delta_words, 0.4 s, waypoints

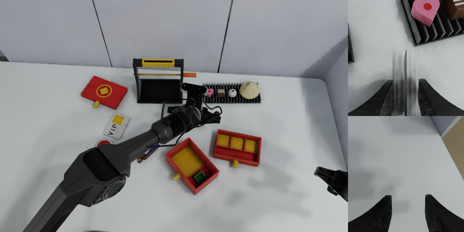R 402 676 187, 18 94 29, 85 0 -53, 35. L 76 807 475, 21 81 55, 96 -7 -27, 25. Camera 827, 0 87 50, 100 0 0

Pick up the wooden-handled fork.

R right 0 open 1 L down 3 near 1 tipaway 0 close 25
